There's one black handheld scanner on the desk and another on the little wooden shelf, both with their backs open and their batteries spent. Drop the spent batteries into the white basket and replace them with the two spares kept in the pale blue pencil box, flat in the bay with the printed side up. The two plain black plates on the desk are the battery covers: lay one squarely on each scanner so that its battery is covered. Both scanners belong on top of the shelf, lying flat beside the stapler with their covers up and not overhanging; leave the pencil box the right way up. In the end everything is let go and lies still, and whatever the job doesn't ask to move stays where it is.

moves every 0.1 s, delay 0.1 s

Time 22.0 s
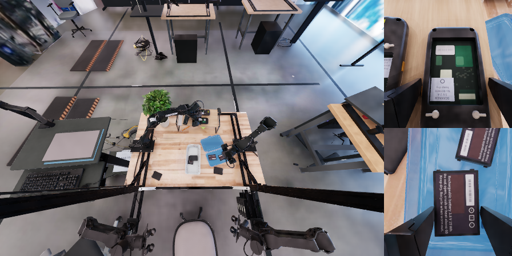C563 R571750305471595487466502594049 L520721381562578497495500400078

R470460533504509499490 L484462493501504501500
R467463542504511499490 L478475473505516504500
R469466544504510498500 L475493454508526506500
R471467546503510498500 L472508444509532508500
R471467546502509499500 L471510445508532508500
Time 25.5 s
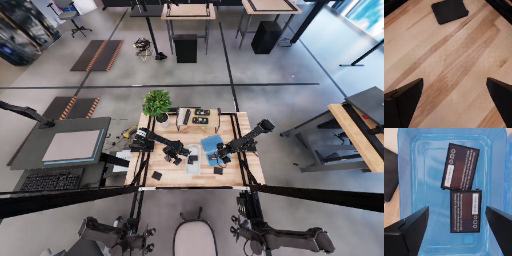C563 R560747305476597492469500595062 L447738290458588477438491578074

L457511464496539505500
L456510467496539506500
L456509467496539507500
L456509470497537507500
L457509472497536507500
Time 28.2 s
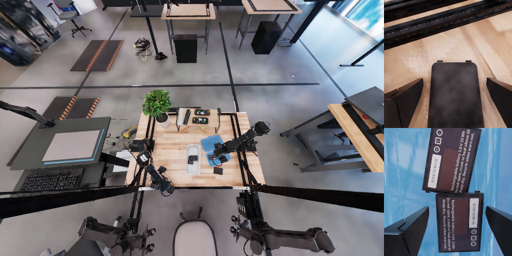C563 R559759309482598494470500595062 L418761264439576524536499593074

R501498500500500500477 L501501500499501499473
R500498499500500500486 L500501501500500499483
R499499500500500500491 L500500500500500500491
R499499499499500501491 L499501500500500500491
R499500500500500500491 L500501500499501500491
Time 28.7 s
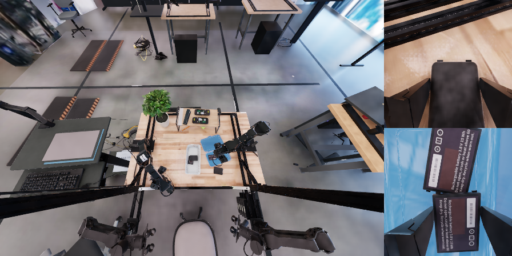C563 R559759309482598494470500595050 L418761265440576524536499593057

hold
hold
hold
hold
R501493501
R501486501
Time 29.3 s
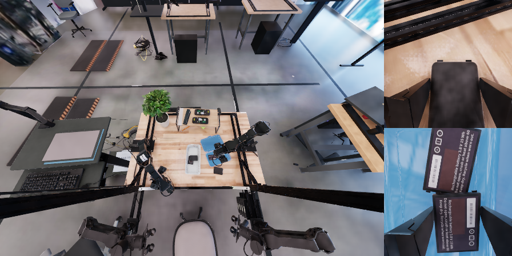C563 R559758309482598494470500595050 L418761265440576524536499593057

R498470505500501500490
R494458510501502500490
R483454525502506498490
R476457539503508496490
R469460548503509497490
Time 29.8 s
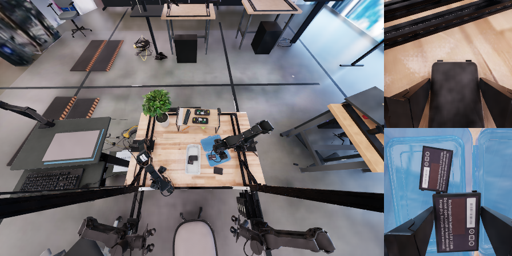C563 R553740318484599498478499598050 L418761265440576524536499593057

R471463549503509496490
R472464550502509497490
R472463551501509498490
R472465552501508499490
R473466553501508499490
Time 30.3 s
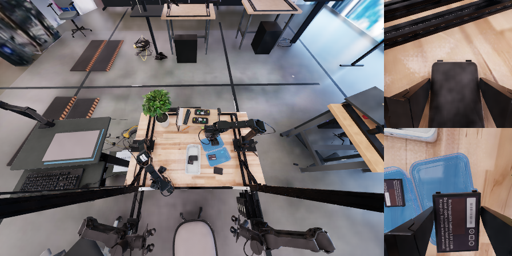C563 R538722344489599503493496600050 L418761265440576524536499593057

R474470555500507500490
R475472557499507500490
R477480558499507501490
R479486559499507501490
R483499548498505500490
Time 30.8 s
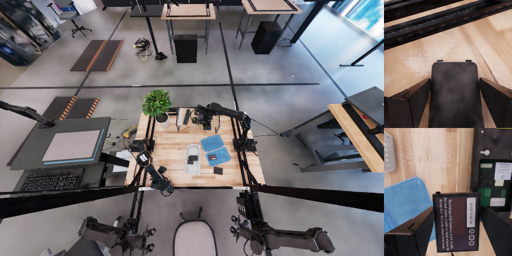C563 R524710372488599503506497600050 L418761265440576524536499593057

R486509537497503499490
R489513518
R491512507
R495507500
R498502500
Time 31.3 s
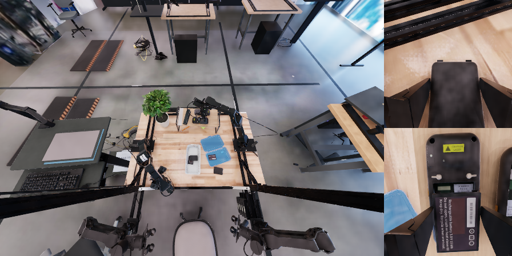C563 R520715382490599501509500600050 L418761265440576524536499593057

hold
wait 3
R498504500501501499490
R496506500
R497508500
R498510500500500499490
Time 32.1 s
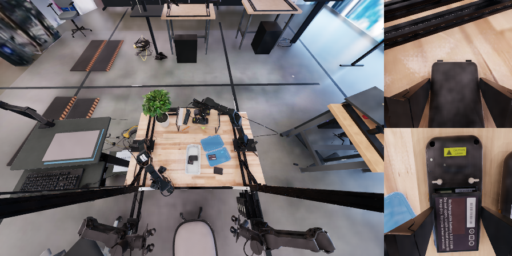C563 R519717381490600502510499600050 L418761265440576524536499593057

R499508500
R500504500
R500502500
hold
hold
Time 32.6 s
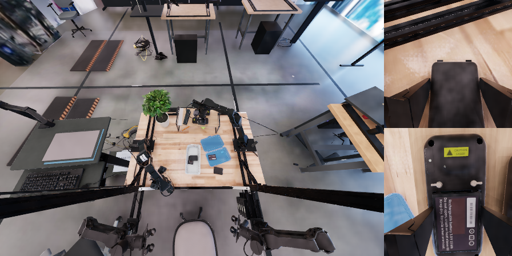C563 R518719382490600501509499600050 L418761265440576524536499593057

hold
R500501500500500499514
R500500500500500500514
R501501500500500500511
hold
hold
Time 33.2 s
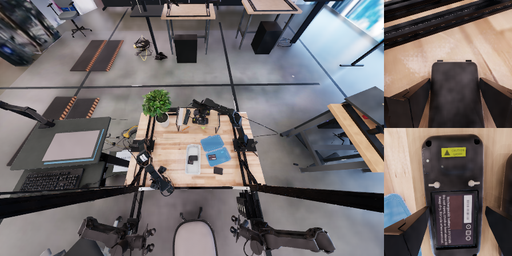C563 R519719382490599502510499600062 L418761265440576524536499593057

hold
hold
R504495498 L498494501
R508490498 L496488502
R515483485501499500500 L503476507501492498490
R519476473 L512467512503484497490
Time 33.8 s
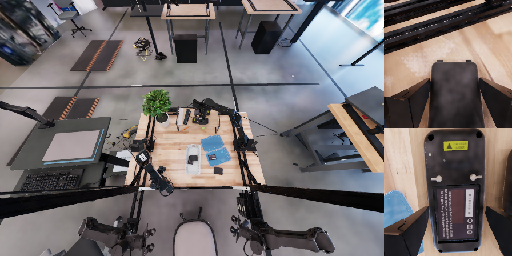C563 R522716380491600502509499600062 L418757266440577523535499594057

R520483454503498501500 L528470520504474495490
R520493443504498502500 L539476524505468494490
R521506438503497503500 L544481529506464494490
R523513440502497504500 L544482530505464494490
R525521443501497503500 L542483532505464495490
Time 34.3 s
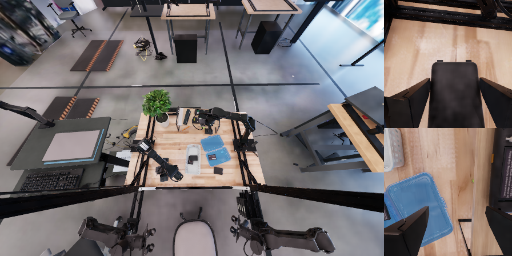C563 R533714352488599506505495600062 L436745278442582498480489597057

R524526444501496504500 L541484533505463495490
R524531447500496505500 L541484533505463494490
R525532447499496505500 L541484534504464494490
R525533448498495505500 L540483535504464494490
R526534449497495506500 L540483537503464494490
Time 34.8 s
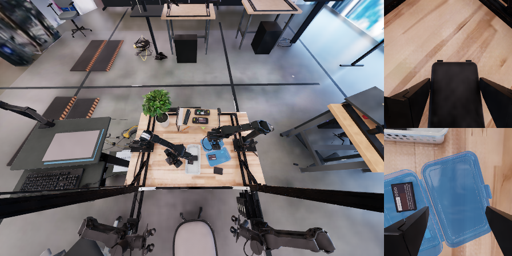C563 R546729325480598505498494600062 L456737295460588473425486565057

R526534451496494507500 L540483538503464494490
R527534452496494507500 L540482538503464494490
R519531463496495506500 L539482539502465494490
R511528472496496505500 L538482540501465494490
R500519485497498503500 L538481541501465494490
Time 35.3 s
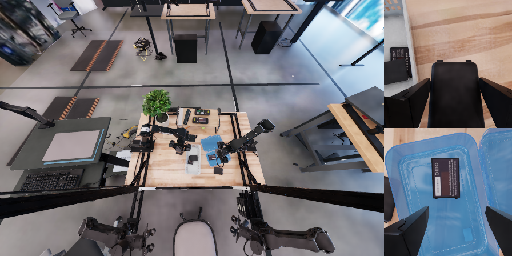C563 R558745305470595497489500599062 L476729314490592463401492508057

R494513494 L538481542501465494490
R494505500 L536480543499466493490
R498501499 L536481545499466493490
L534481547498466493490
L533480546497467494490
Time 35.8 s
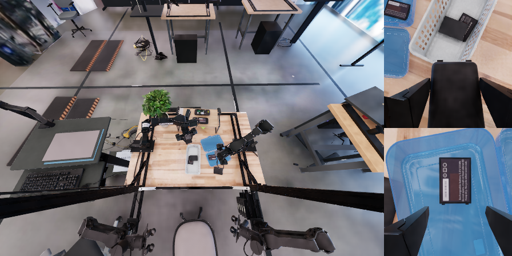C563 R556749304469595496489500599062 L494721336522592467414503449057

L531480548496467493490
L530481550495467493490
L527482551494468493490
L525482552494468492490
L523484552493469492490
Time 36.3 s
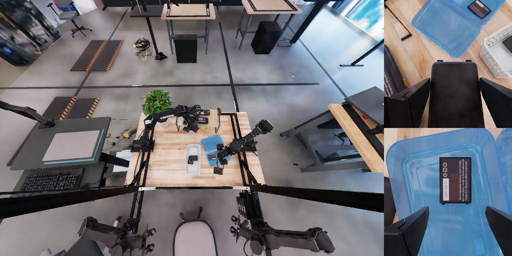C563 R556749304469595496489500599062 L509712362548586481456505410057

L522484552493470491490
L518492543494475493490
L517497535495481493490
L513505518497490496490
L509508505499497498490
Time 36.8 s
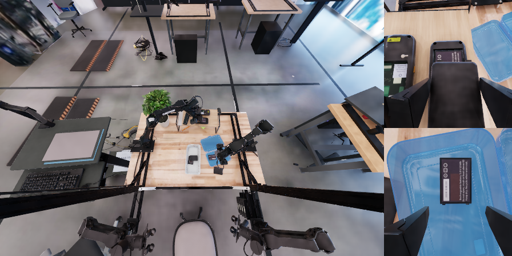C563 R556749304469595496488501599062 L518711382562578496495499400057

L504505500
L501502499
hold
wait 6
R495504499 L504499500
R491508498 L508501499
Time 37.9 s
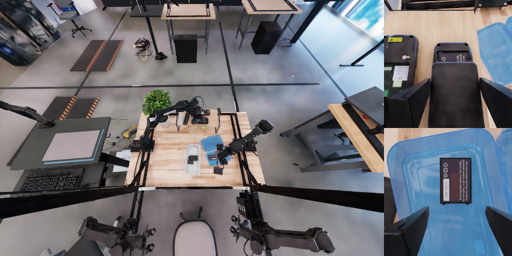C563 R556749303469595496489500599062 L519712381562578496494499400057

R485515498499500502500 L513501500
R481520498 L516504500
R481519498 L516505499
R484516498 L513506499
R489511499 L509506499
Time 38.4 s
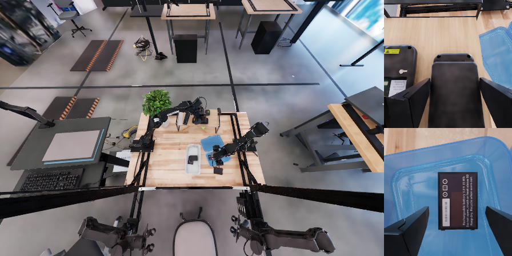C563 R548758302468595495489501599062 L526714381562578496494500400057

R494507499 L505507500
R496502499 L502507500
L501505500
hold
hold
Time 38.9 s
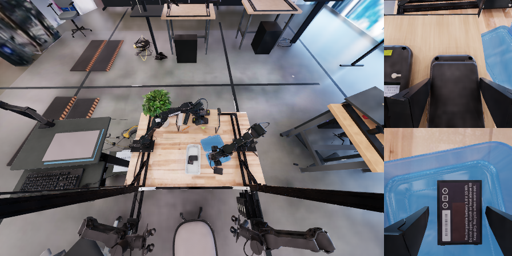C563 R546760302468595495488501599062 L528717381562578496494499400057

hold
hold
R500500500499500501477
R500500499499500501477
R501501500499500501486
R500500500499500501491
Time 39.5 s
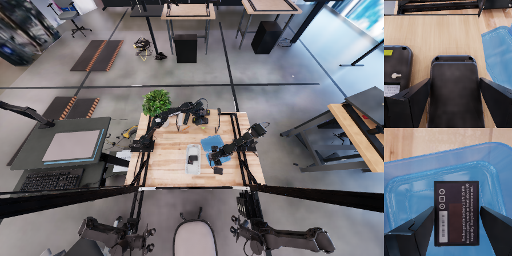C563 R546760302467594494489502599049 L528717381562578496494499400057

R500500500500500500491
R501501500500500500491
hold
hold
hold
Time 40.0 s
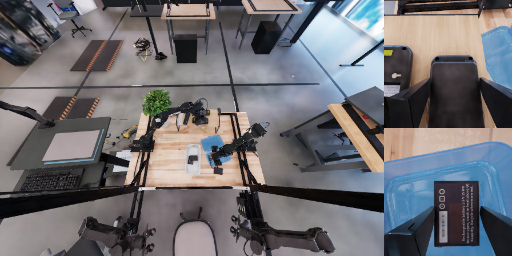C563 R546760302466594494488502599049 L527717381562578496494499400057

hold
R504495501 L500499500500500500517
R509489501 L499498502500499500517
R516475505500501499490 L496495500500500500513
R522463509 L491492500
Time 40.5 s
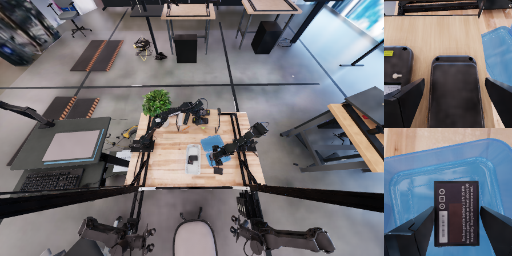C563 R549755302466594494488503599049 L527716381562578496494499400072

R507455526502502499490 L479484493500501501500
R491453540504504498490 L470479486500501502500
R479453549504504498490 L465483469501503504500
R479457551503504498490 L463489456501504506500
R478459553502504498490 L461495450501504507500
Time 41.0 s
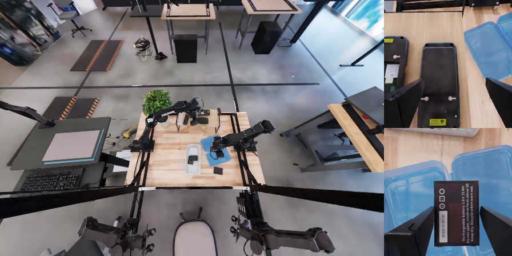C563 R546733322471596500495498600049 L513708370558581495491500400072

R479460553502503498490 L460497451500504507500
R481461554502502499490 L460499452501504506500
R481462555501502500490 L460500452501505505500
R481466557501503499490 L460500452501505503500
R482468559 L460500452501506503500
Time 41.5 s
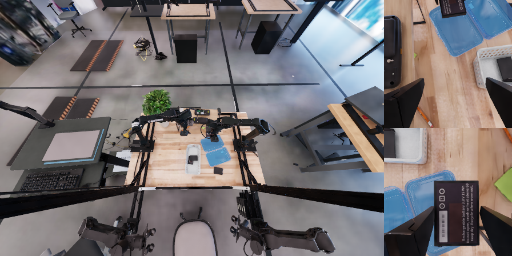C563 R535714350473596503501497600049 L493705345550586492482501402072

R482474561500502500490 L459500452501506502500
R483478563 L458500452501506501500
R485486564500502500490 L457501453500507500500
R487490566 L457502455500508500500
R491497566499502502490 L457502455500509499500
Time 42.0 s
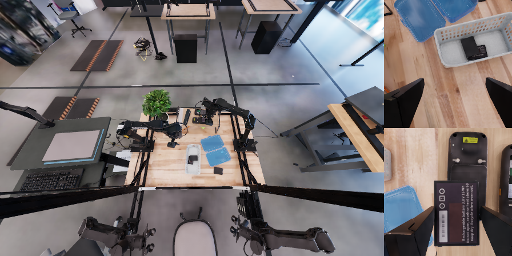C563 R527706382473596503504498600049 L472705320548587487470502405072

R493501565499502503490 L456502456499509499500
R495509552 L455502459498510498500
R495514540501500502490 L454503461497511498500
R494514520 L460504468497510498500
R494512508 L466503476498508498500
